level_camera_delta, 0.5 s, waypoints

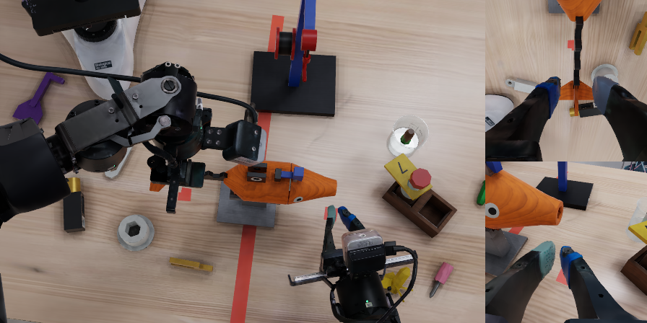R 126 830 204, -17 28 95, 98 1 18, 8. L -71 771 252, 2 100 0, -10 0 -100, 29. Camera 910, 0 95 32, 100 0 0

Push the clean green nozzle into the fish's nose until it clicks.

R640490500447524489526 L502500498499501498501
